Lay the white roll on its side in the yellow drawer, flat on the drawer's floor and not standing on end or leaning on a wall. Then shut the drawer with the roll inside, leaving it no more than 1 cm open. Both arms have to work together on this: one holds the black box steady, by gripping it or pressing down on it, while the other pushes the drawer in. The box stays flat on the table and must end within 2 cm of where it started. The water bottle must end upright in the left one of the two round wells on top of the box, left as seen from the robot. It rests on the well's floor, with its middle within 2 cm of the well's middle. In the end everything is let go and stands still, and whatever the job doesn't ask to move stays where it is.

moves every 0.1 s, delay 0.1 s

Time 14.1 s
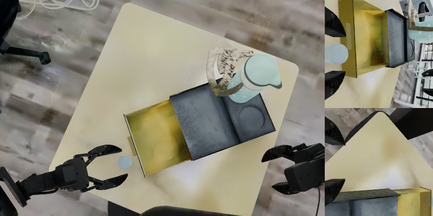C579 R568709248460590485466500594063e632610192 L472727255584550522526500403063e393626206

L507511502500501500460
L502503502500500500460
L500501500500500500460
L500501500500500500465
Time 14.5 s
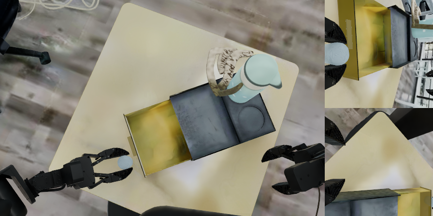C579 R568709248460590485466500594063e632610192 L474731256584550522525500403036e397630207

L500501500500500500466
L500500500500500500466
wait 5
L500487499
L500474499
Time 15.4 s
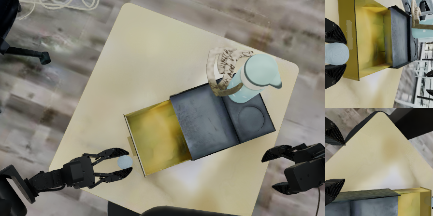C579 R568709248460590485466500594063e632610192 L474730256584550521525500403036e395629207

L499458501
L500446501499499500490
L504458503492493504490
L508475504486487507490
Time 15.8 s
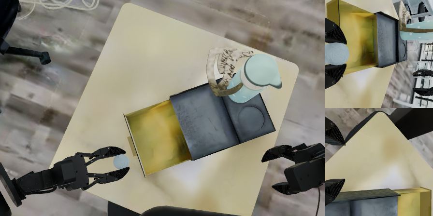C579 R568709248460590485466500594063e632610192 L473715257582553523528497404036e386615208

L511487503484485508490
L510496504483485509490
L510499506483485509490
L510498510484484509490
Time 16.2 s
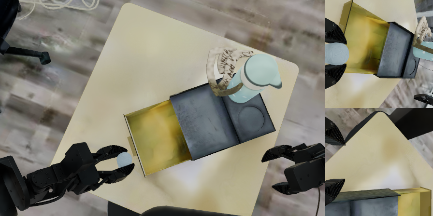C579 R568709248460590485466500594063e632610192 L476712257568569524551479416036e382607212

L511498511484484508490e509522498
L512499511484485508490e515531497
L511499514484485509490
L511499516484485509490
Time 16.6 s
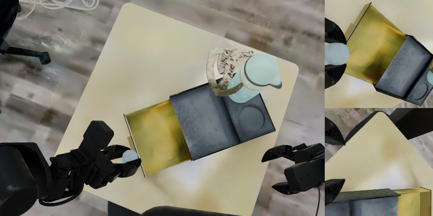C579 R568709248460590485466500594063e632610192 L479714258552584517572468438036e386616212

L511500518484486510490
L510502517483487510490
L513502519482488509490
L512504519480489510490
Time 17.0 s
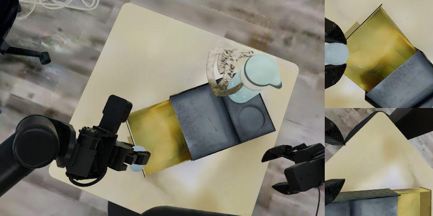C579 R568709248460590485466500594063e632610192 L483714262536593501587467463036e400633220

L515507517479493510490
L515510517478496511490
L513517515480498514490
L510524514482500516490
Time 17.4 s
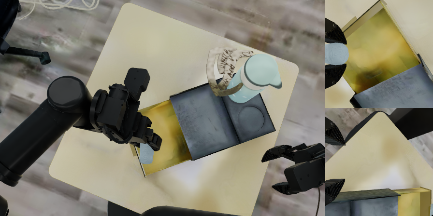C579 R568709248460590485466500594063e632610192 L489718267522594474595473482036e418641239

L506529508487502517490e546492550
L501531507491503518490e546489543
L497527504495503516490
L498521502497503512490
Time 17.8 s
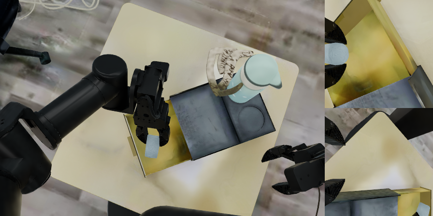C579 R568709248460590485466500594063e632610192 L492729270499590457598493483036e437640256

L497511501499501507490
L499502501e502495507
Le498496505
L497500501
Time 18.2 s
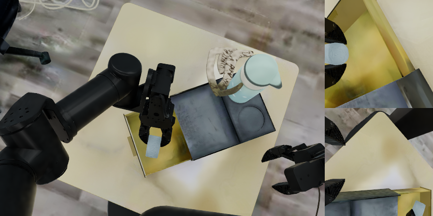C579 R568709248460590485466500594063e632610192 L492733270492589455598500482036e444639260

hold
hold
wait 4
L500506500
L500511500
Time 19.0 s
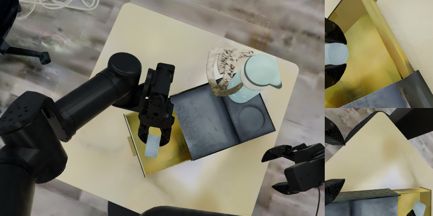C579 R568709248460590485466500594063e632610192 L491733270491589456598501482036e444638260

L501512499
L501512500e511493509
L501507500499501499520e507494509
L498502502500501501520
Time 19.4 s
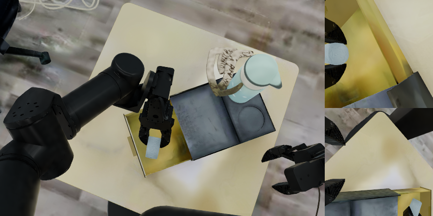C579 R568709248460590485466500594063e632610192 L491738270492589455598500482036e447637262

L501500501500500500517
L501500500500500500507
hold
hold
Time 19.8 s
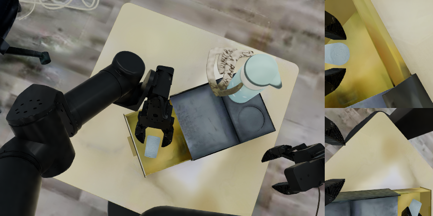C579 R568709248460590485466500594063e632610192 L491738270491589455598501482053e448637263

hold
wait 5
R488502506500500500470 L501492500503503497500
R476503513500500500470 L501483501506505495500
R457504523501500501478 L499472500509508492500
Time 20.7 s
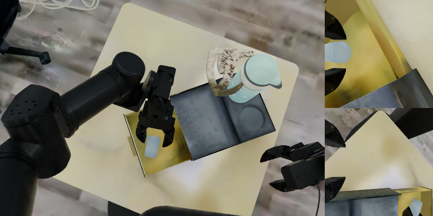C579 R566710249461591485466501594048e630613193 L491736270492590458598499479053e443637262

R447505530501500501492 L501464500512511489500
R444506530 L497464501514513488500e449485493
R450507528 L494467502515513487500e452482493
R467514518 L487475503515514488460
